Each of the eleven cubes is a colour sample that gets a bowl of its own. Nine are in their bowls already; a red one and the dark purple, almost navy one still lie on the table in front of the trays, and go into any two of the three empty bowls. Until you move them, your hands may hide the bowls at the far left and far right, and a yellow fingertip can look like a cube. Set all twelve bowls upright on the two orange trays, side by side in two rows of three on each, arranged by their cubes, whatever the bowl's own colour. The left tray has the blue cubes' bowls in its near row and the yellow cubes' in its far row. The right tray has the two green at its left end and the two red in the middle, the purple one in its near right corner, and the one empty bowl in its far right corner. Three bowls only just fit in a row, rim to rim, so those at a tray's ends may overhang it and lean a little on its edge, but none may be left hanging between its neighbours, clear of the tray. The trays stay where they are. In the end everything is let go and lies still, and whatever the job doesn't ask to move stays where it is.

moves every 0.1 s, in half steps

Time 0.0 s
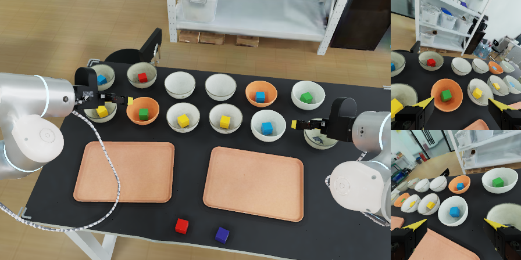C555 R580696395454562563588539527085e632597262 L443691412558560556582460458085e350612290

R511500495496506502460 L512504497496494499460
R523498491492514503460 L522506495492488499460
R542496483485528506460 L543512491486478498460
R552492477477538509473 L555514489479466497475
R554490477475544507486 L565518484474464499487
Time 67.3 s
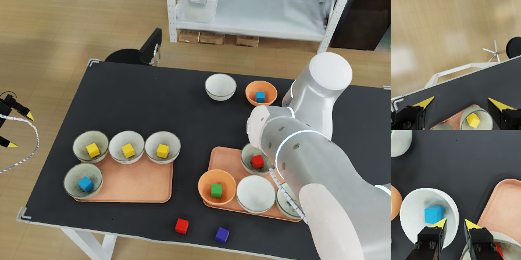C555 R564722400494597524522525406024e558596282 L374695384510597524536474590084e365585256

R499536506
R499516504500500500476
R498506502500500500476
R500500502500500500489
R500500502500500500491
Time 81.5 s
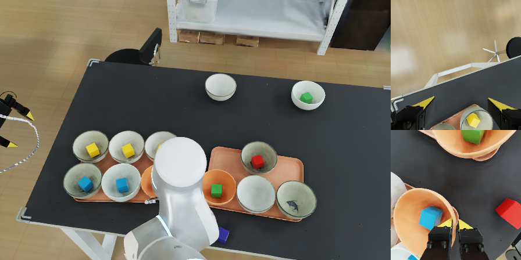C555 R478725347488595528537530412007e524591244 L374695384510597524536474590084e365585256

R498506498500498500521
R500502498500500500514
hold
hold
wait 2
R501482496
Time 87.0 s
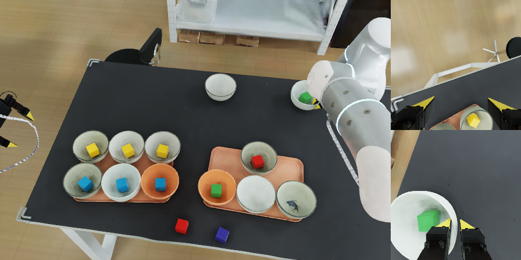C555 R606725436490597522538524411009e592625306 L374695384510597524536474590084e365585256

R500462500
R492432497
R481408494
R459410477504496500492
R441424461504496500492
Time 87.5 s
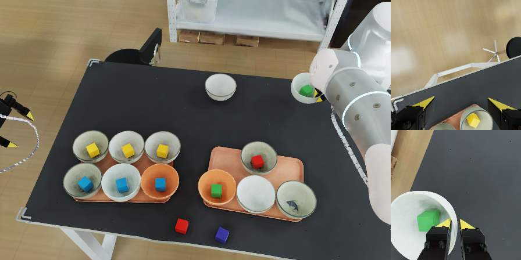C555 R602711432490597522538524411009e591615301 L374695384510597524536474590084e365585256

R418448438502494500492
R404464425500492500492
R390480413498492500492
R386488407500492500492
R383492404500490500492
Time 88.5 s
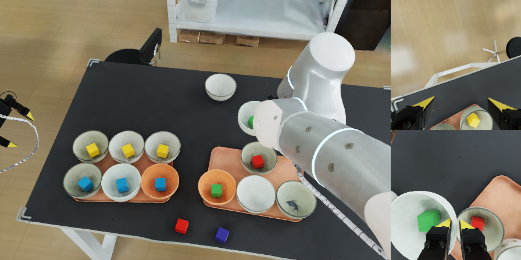C555 R552706392488597521548524416009e574586273 L374695384510597524536474590084e365585256

R383496406500490500492
R384494410502492500492
R404514423500492498492
R424532437500492498492
R461544465
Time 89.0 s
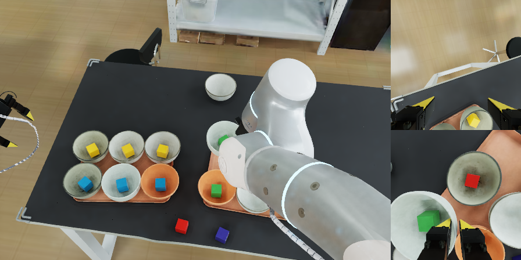C555 R529709376486597521552525418009e565582264 L374695384510597524536474590084e365585256

R483548480
R497530494
R503516496
hold
hold
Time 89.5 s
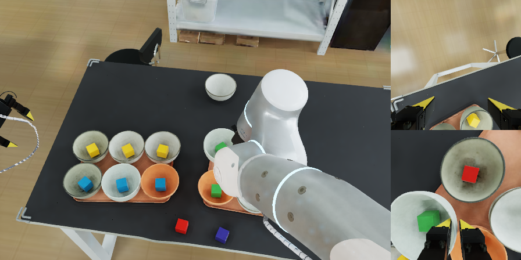C555 R528714374487597520552524418009e562583265 L374695384510597524536474590084e365585256

hold
R500516502
R502530502498500498492
R504544498496500497492
R502546502496500497492
R502536502
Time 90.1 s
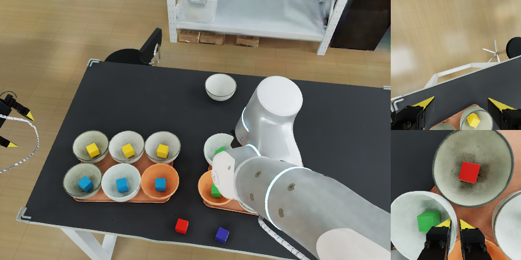C555 R529721374488598518553522418009e560586269 L374695384510597524536474590084e365585256

R502524502498500498492
R500510502498500498517
R498502502500500500517
R498500502500500500513
hold
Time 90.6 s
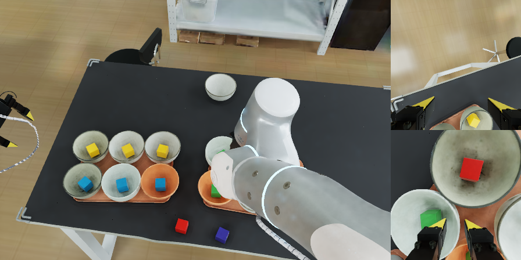C555 R529723374489598517553521418025e559587270 L374695384510597524536474590084e365585256

hold
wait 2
R502482498
R503464494
R504436500
R504418503
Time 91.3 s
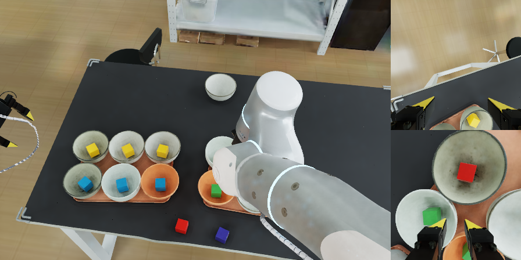C555 R530717373490598515553519417025e561585268 L374695384510597524536474590084e365585256

R502430546504506501500
R495446587506510503500
R495478622504514501500
R495502638504518501500
R492516648504522501500
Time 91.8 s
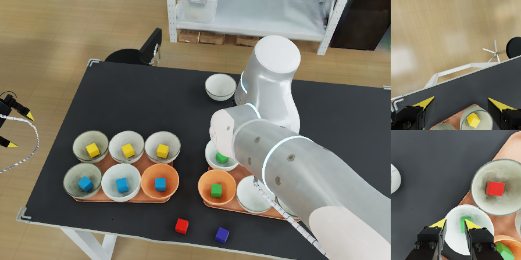C555 R529709396490598520543522412025e559592277 L374695384510597524536474590084e365585256

R490522646502522502500
R490522648504522501500
R490520650504522501500
R490520644504518500500
R490518642506514499500
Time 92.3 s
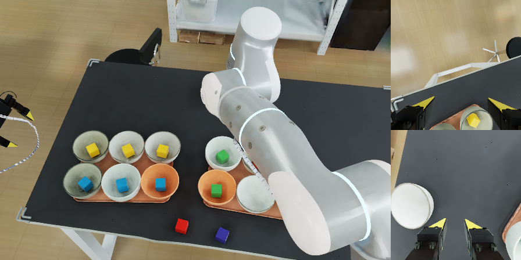C555 R527712430494597522525523406025e554615297 L374695384510597524536474590084e365585256

R491516606504508501500
R493514573
R497508537
R496502517
hold
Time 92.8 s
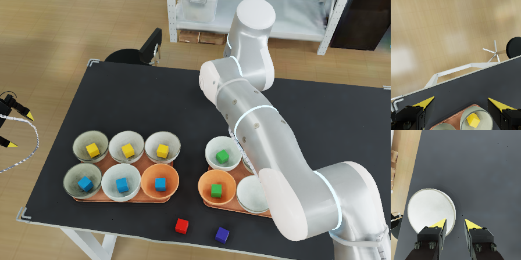C555 R526714442494597524523525406025e553632306 L374695384510597524536474590084e365585256

hold
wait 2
R500512502
R499526506500502500500
R499546510
R498558512
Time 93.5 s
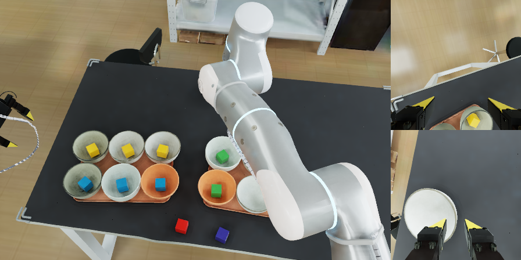C555 R525719443494597524522525406025e553635307 L374695384510597524536474590084e365585256

R499550508
R499536506
R499514504500500500475
R499502504502500500475
R498498502502500500488
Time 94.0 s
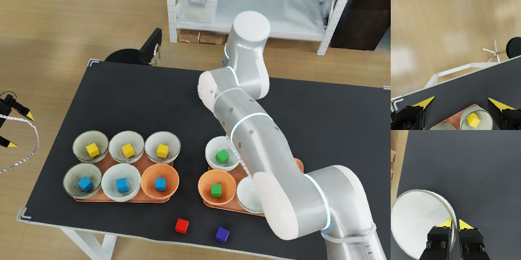C555 R525725445494597524522525406006e553640309 L374695384510597524536474590084e365585256

R500498500500500500494
R500498498500500500494
R500498500500500500494
R500482500
R500464500
R507432493
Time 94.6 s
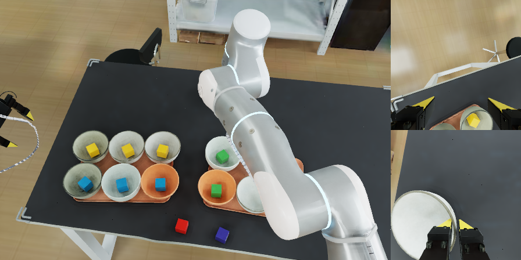C555 R526723443495597523522523405006e553637308 L374695384510597524536474590084e365585256

R512406486502498502494
R528406464502494502494
R540420449504494501494
R560446418500494500494
R572462400498492498494
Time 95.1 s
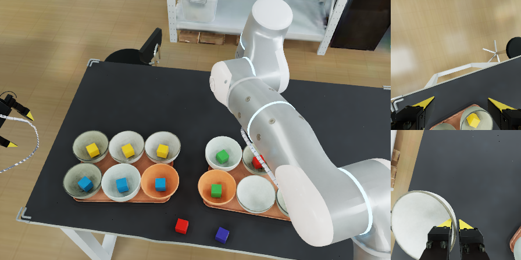C555 R534708432493597524528525407006e559615298 L374695384510597524536474590084e365585256

R583476387498490500494
R586484380498488500494
R589492376498490500494
R590494378498488500494
R587494376498488502494e579426420
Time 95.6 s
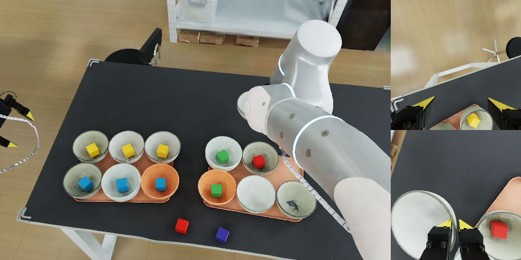C555 R555706405491597523539525411006e571592280 L374695384510597524536474590084e365585256

R588492380498488502494e585434419
R586494378498488502494
R584494381498490502495
R582496379498490502494
R582494381500490504494
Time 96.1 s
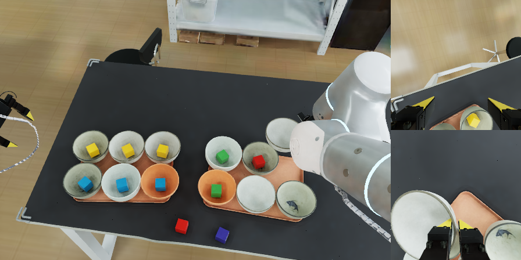C555 R576706377489597521550524417006e588580262 L374695384510597524536474590084e365585256

R567514403500494504494
R549532423499496504494
R527544454
R512544480
R503528496
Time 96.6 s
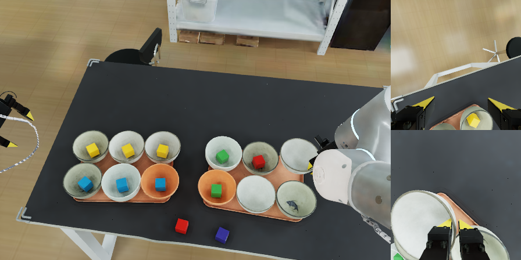C555 R585713364486597521552525418006e596578256 L374695384510597524536474590084e365585256

R501516496
hold
hold
hold
R500514502
R502528502
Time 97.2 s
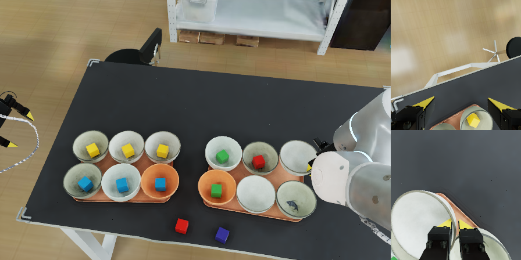C555 R585715365486597521552525419006e596579258 L374695384510597524536474590084e365585256

R504542498500500500494
R503548496
R503540494
R501528494
R498514496500500500519
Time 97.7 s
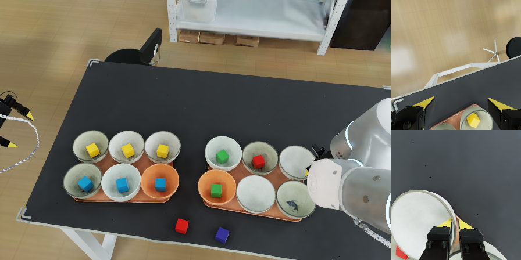C555 R586723365486597521552525418008e596581263 L374695384510597524536474590084e365585256

R498506498500500500519
R498502498500500500514
hold
hold
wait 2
R503484494
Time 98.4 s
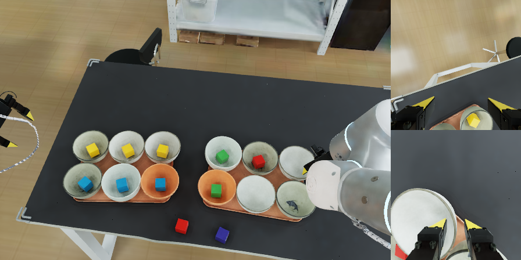C555 R585723364486597521552525418024e596581262 L374695384510597524536474590084e365585256

R507466491
R500436486
R496418482502498502500
R458426467502490500524
R426444455500486496524
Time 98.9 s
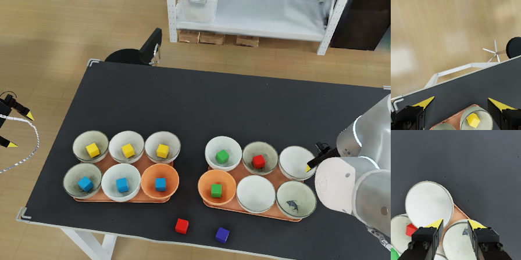C555 R582711357486597519554523419041e596576251 L374695384510597524536474590084e365585256

R391470437495476493513
R377486435495470491500
R369496432492464487500
R368500430490462487500
R367500432492462487500
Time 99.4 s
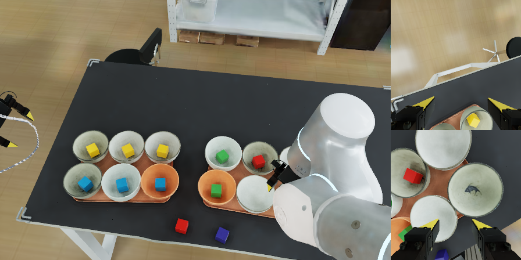C555 R554709341491599509575512435047e586572243 L374695384510597524536474590084e365585256

R367502432492464487500
R367506432492464487500
R365508436493466489500
R384524446495474491500
R402538456497478494500
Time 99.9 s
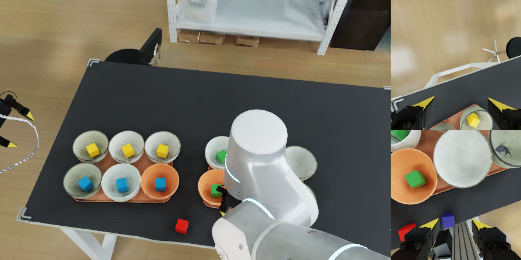C555 R525713326499600501589501455047e573573242 L374695384510597524536474590084e365585256

R444546471498488496500
R472546483498494496500
R491528495
R498512498
hold
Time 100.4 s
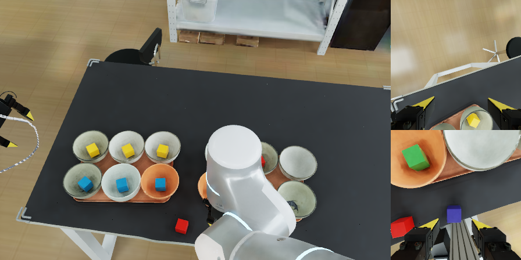C555 R519720322501600499591499459047e565575246 L374695384510597524536474590084e365585256

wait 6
R500514500500502500500
R500528500
R504548498500504500500
R505564493500508500500
R511556489498506496500
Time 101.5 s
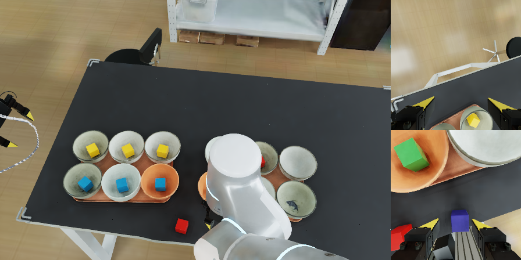C555 R518728323499600501589501455047e560577250 L374695384510597524536474590084e365585256

R511542489496502497500
R503520496498500498460
R504508498498500498460
R500502500500500500466
R500500500500500500471
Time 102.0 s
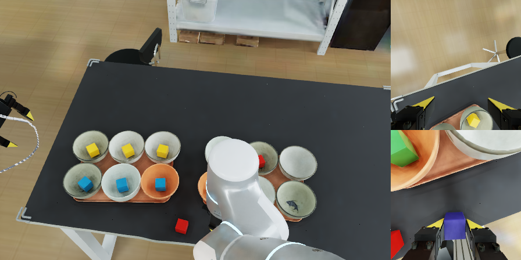C555 R519732323500600500589500454029e558578252 L374695384510597524536474590084e365585256

R502500498500500500471
R502502498500500500471
R502484498
R502468498
R499432504
R497406506
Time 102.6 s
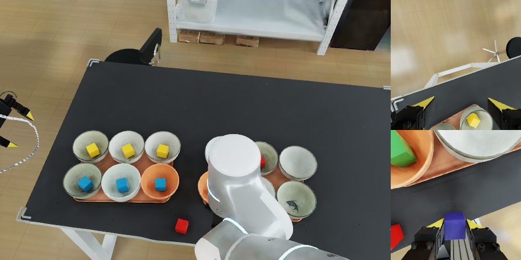C555 R521725321502600498589497454030e563576248 L374695384510597524536474590084e365585256

R511404521504500503490
R528416531504500503490
R565442540
R589458549
R613476550
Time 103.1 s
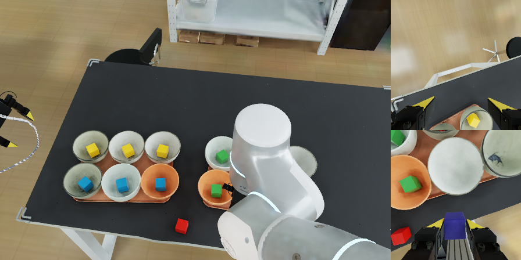C555 R534710329502600500590498456030e577572242 L374695384510597524536474590084e365585256

R624490553
R627498553499506504490
R629500552498506502490
R623506549500506502490
R613510548500506502490
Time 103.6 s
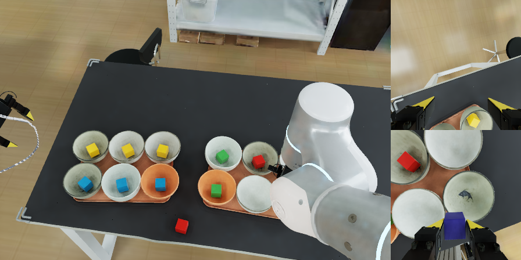C555 R563710342501600500590499456030e589574246 L374695384510597524536474590084e365585256

R579520533498506502490
R549524520
R521516509
R508508503
hold
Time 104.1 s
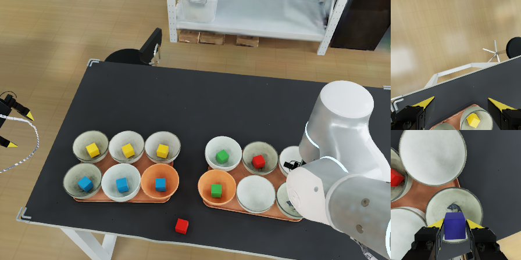C555 R572713345500600499589499454030e592575251 L374695384510597524536474590084e365585256

hold
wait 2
R500510502
R500522502
R502546498
R501566496
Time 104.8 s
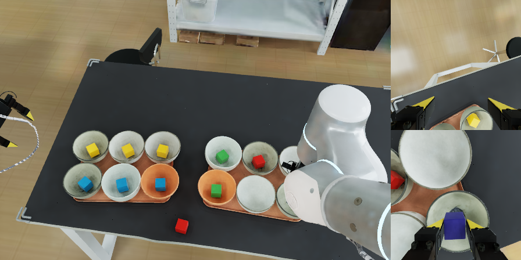C555 R571718347500600502589501454030e590576254 L374695384510597524536474590084e365585256

R505564489
R505552489
R503534494
R501522494
R501512494500500500514
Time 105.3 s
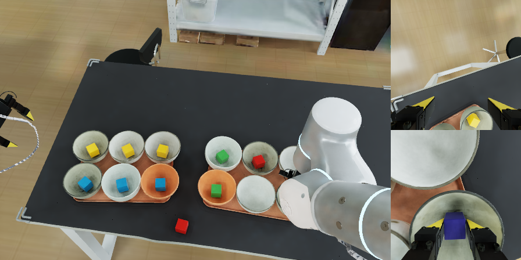C555 R572727347500600500589500454030e587579260 L374695384510597524536474590084e365585256

R501506496500500500511
R501504496498500500509
hold
hold
hold
R500484498
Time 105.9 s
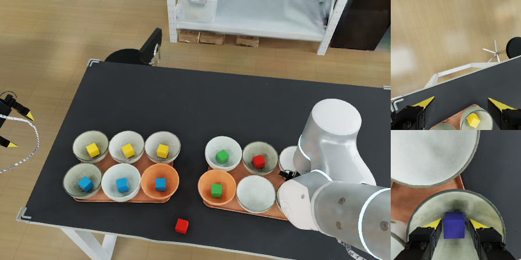C555 R572727346500600499589499454040e588579260 L374695384510597524536474590084e365585256

R500468498
R492438503
R489416505
R456420505506496501508
R430434501506496501508
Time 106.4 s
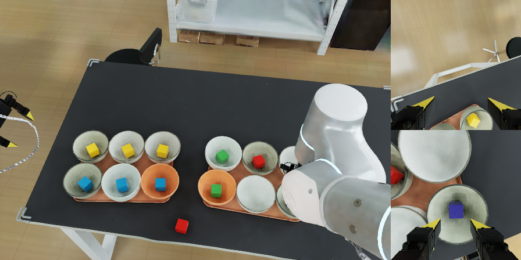C555 R568714344501600499589499454045e590575251 L374695384510597524536474590084e365585256

R395460483502492502500
R374474479502488502500
R366488474502486498500
R362494475502484498500
R362498473502484498500
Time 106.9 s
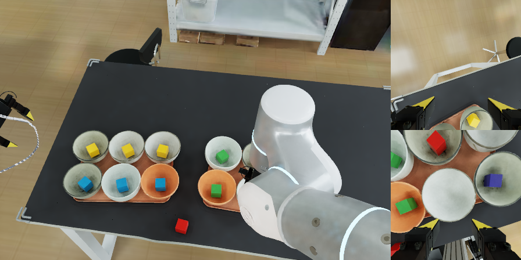C555 R539710339500600500592500460047e579574248 L374695384510597524536474590084e365585256

R364498473502484498500
R363498471500484498500
R362498473500486500500
R362502475502486500500
R364508473502488498500
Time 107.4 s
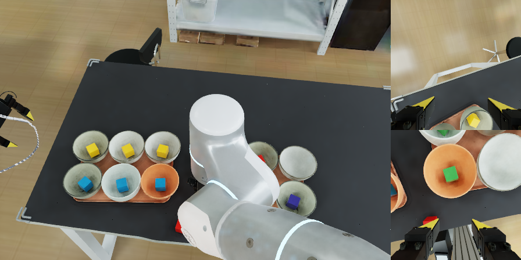C555 R507710332500600500595500469047e565576250 L374695384510597524536474590084e365585256

R384526474502490498500
R403538480502490500500
R446544485
R475544491
R494528497
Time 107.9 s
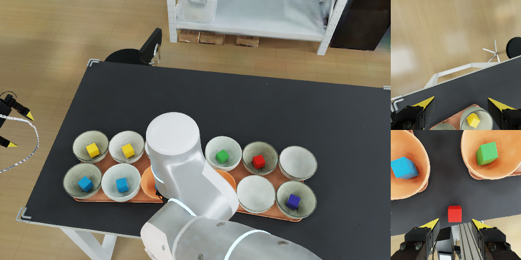C555 R491718329500600501597500474047e552580252 L374695384510597524536474590084e365585256

R500514498
hold
hold
hold
R498516500500498500500
R498532498500494500500
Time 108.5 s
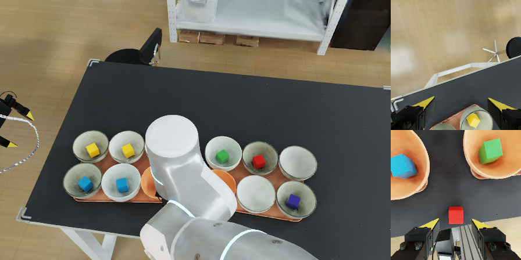C555 R490720329499600501597501475047e551581254 L374695384510597524536474590084e365585256

R503550496498492498500
R507562493498492498500
R507554493498494498500
R509544491
R503524496498500498460
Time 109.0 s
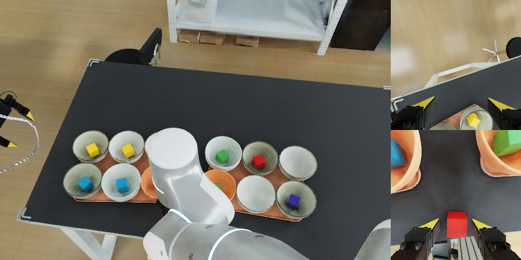C555 R490731329500600500598500480040e546585258 L374695384510597524536474590084e365585256

R504512498498500498460
R502504500500500498467
R502502498500500498471
R504502498500500500471
R504502498500500500471
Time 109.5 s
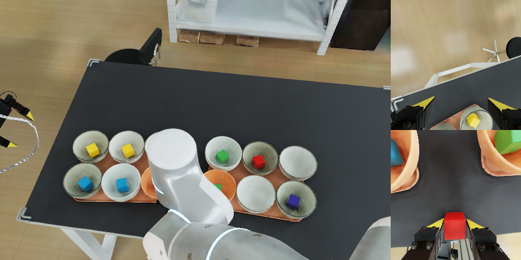C555 R490732329500600500598500479030e546585258 L374695384510597524536474590084e365585256

R504486498
R504470498
R498434502
R497404506
R510402519
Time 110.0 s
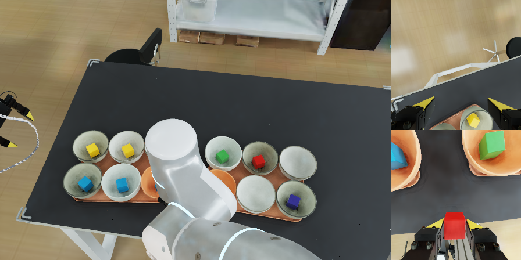C555 R492721328502600499598498480030e552581255 L374695384510597524536474590084e365585256

R528414527504500503490
R565440536
R588458543
R613478548
R625490551
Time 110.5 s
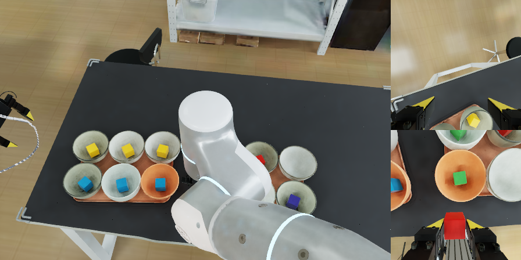C555 R511710337502600501598498482030e566577252 L374695384510597524536474590084e365585256

R631496552
R631498552498506502490
R623506549499506504490
R617514546
R582522530
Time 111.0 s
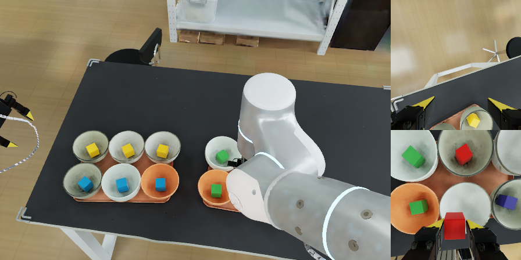C555 R539711349500600500598500480030e579577256 L374695384510597524536474590084e365585256

R550526516
R521516505
R508506501
hold
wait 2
R500512502
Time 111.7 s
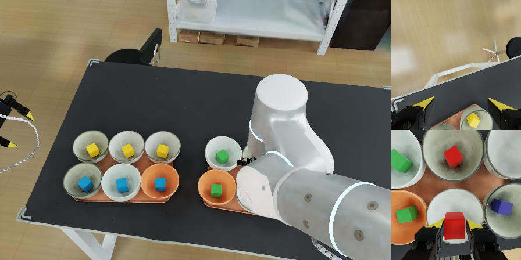C555 R543714350500600500598500479030e581578259 L374695384510597524536474590084e365585256

R500524502
R504548498
R503564496
R505562491
R505552491
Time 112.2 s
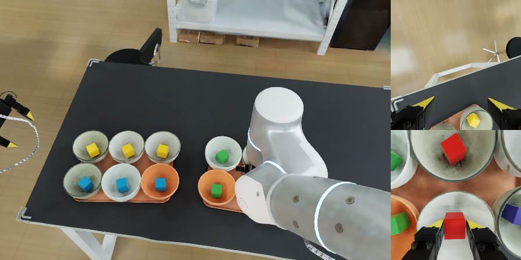C555 R543724351500600500598500479030e578581264 L374695384510597524536474590084e365585256

R501532496
R501522496
R500510498500498498514
R500506498500498498511
R500502498500500500509
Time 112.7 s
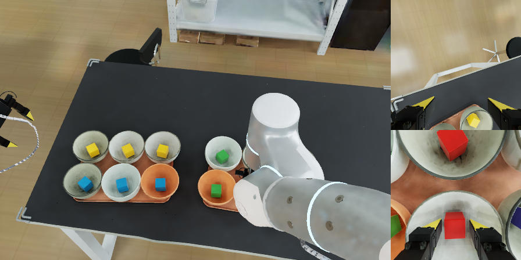C555 R544728350501600500598499480040e576582266 L374695384510597524536474590084e365585256

hold
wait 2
R498482500
R498468500
R499434504
R499408506
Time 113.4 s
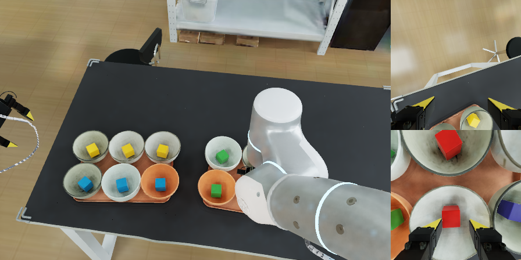C555 R545721349502600498598498479040e579580262 L374695384510597524536474590084e365585256

R516402512504500501540
R536408514506500503540
R576428509504502503530
R605442503502502502510
R623460499
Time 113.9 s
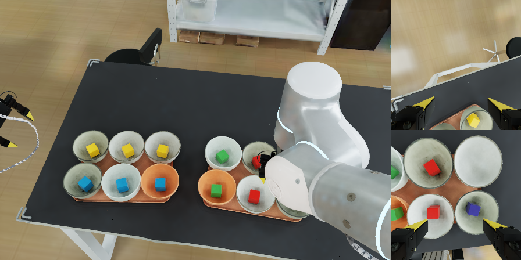C555 R561704350502600500598498481083e594576251 L374695384510597524536474590084e365585256

R627468498
R630472496
R630472496
R629472496500504504500
R627474496500504504500
